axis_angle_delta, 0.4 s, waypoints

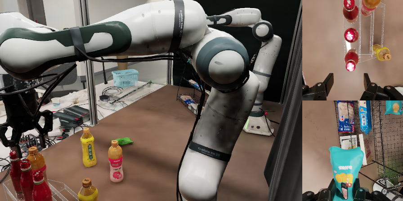R 447 -514 439, -17 -12 -98, -73 -65 21, 37. L 397 793 413, -2 0 -100, -15 -99 0, 60. Camera -169 1082 762, 49 -80 -35, -85 -53 0

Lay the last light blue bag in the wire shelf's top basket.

right position: -6.7 -12.7 0.1; rotation: -0.48 0.32 0.81 9.3; gripper: 3.6
left position: 0.0 0.0 0.0; gripper: 6.0
